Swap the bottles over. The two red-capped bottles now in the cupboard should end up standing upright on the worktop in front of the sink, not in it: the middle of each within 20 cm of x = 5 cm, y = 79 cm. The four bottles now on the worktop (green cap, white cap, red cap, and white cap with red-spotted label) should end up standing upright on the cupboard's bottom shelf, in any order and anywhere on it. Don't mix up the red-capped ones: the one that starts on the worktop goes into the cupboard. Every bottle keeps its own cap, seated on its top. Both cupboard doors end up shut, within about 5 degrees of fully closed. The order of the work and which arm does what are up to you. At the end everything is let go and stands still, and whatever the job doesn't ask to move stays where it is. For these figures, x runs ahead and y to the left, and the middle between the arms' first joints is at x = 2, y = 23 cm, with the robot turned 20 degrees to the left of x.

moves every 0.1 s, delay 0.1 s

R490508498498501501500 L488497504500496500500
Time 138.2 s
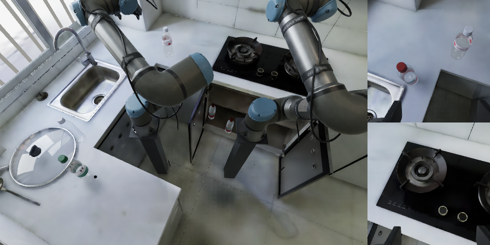C559 R606642476502587549600502492087 L425641489502587549600501493087

R480516496496501501500 L477495507500493500500
R461530491492502502500 L454490512500487499500
R450538487490502503500 L441488514500484499500
R440545483489503503500 L427486514500480499500
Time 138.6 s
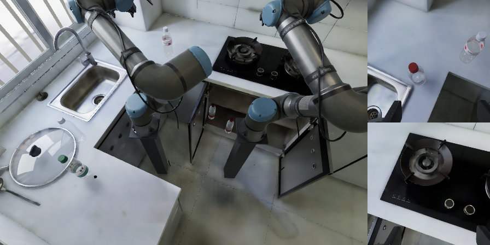C559 R597649474501590543599503490087 L415639492498587549600500504087

R439546482489504502500 L425487511500480500500
R437546480490505501500 L421489506500480500500
R438546478490505501500 L421490503500481500500
R438546476492505501500 L421491498500481500500
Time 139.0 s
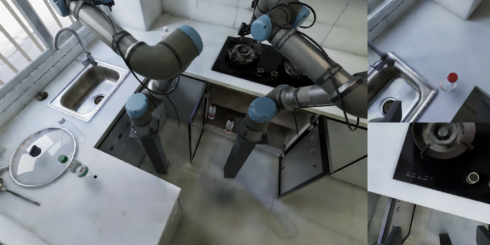C559 R574666467501595530599504484087 L387635495486587547596500529087

R439545475492505501500 L422492495500481500500
R439545473494505500500 L422494489500481500500
R440545472494505500500 L422495485500481500500
R441546469496505500500 L423496479500482501500
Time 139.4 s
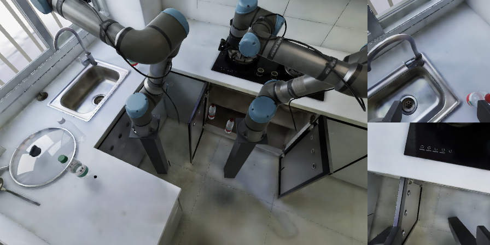C559 R552683458502598521597503478087 L358632493475587542586500551087

R442547468497506500500 L425497476500482501500
R444548466498506499500 L427498469501482500500
R446549466499506499500 L429499465501481500500
R449551465500506499500 L433500457500481500500
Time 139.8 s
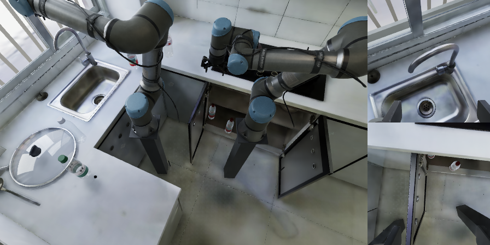C559 R531700445504598517595502470087 L331631483465587536572500570087

R451553465501506500500 L436501454500482501500
R456556467501506500500 L442502446500482501500
R459558468501505500500 L446502442500482501500
R469559474501504498500 L454502436500482500500
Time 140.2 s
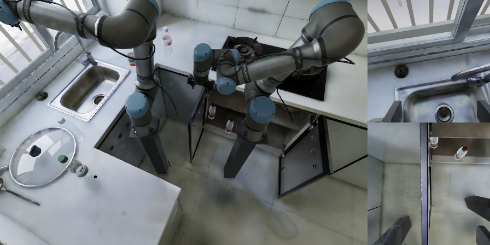C559 R513720433505598518593502463087 L308632465457586527553500585087

R475559478502503498500 L458502434501482500500
R485555487501502498500 L465502429501482501500
R490553491 L469502427500481501500
R496546497 L477503424500482501500
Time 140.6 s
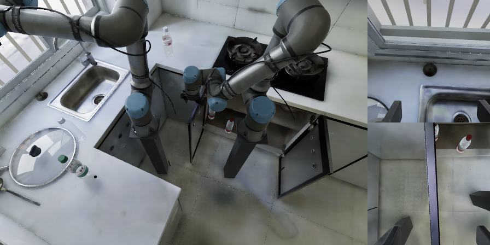C559 R504741425508598519591501460087 L293632439452586517532500595087

R498542499 L481502424500482501500
R500535501 L487502422500482501500
R500533501 L491502422500482501500
R498529502 L497503421500482500500
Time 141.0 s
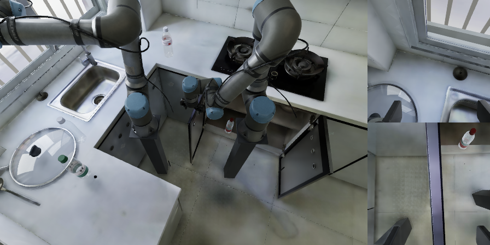C559 R503756425508598519591501460087 L287633411448586505509500600087

R496527502 L499502421500482501500
R492522504 L504501421500481501500
R488519505 L508502422500482501500
R485513506 L513502422500482501500
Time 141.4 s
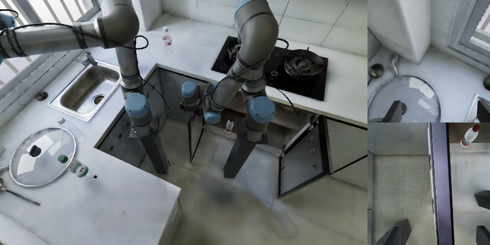C559 R501765426508598519591500460087 L288634382448585493486500599087

R486510506500499499500 L516502423500482501500
R487505506 L520502424499481501500
R489505506 L523502425499482501500
R490503505500501500500 L528502426499482501500
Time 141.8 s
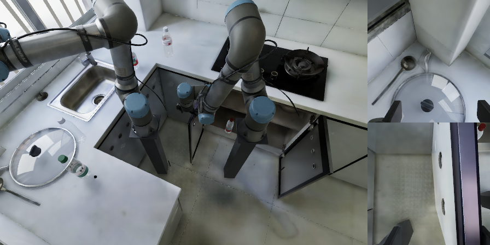C559 R496769428509598519592500460088 L294635353450585481463500593087

R490503505 L532502427500482501500
R488501507500504500500 L536502430500481500500
R488501508500506500500 L539502431500481500500
R484500511500509500500 L543502433499482501500
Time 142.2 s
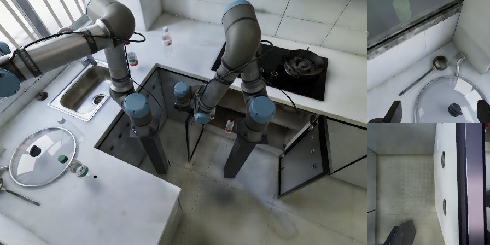C559 R492769430509598519591500458088 L306636327456584469443500582087

R481500513500510500500 L546503435499482501500
R476500518500512500500 L549502439499482501500
R475500520500512500500 L551502441499481500500
R477500520500511500500 L555502444499481501500
